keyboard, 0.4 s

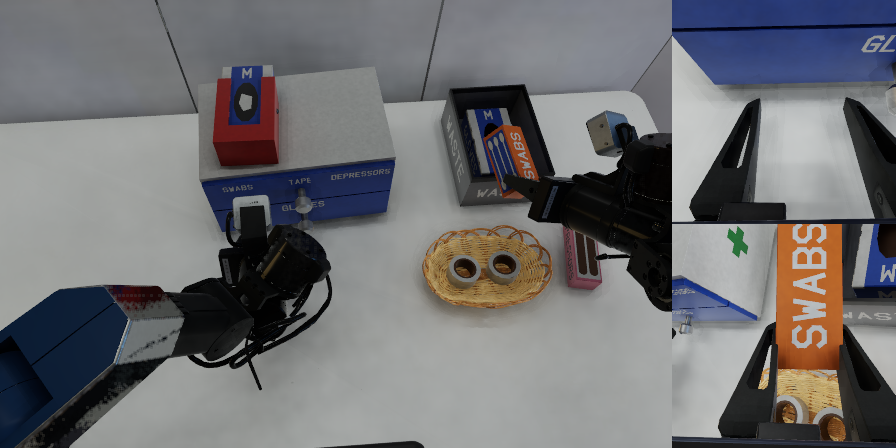R 237 532 348, -47 51 72, 86 45 24, 34. L -105 644 321, -11 58 81, 99 1 13, 54. Camera 686, 0 88 47, 100 0 0

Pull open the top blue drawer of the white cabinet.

R> a23 r2 s10 i1 q2 j3 x11 L> d34 r30 s31 k5 e1 x8
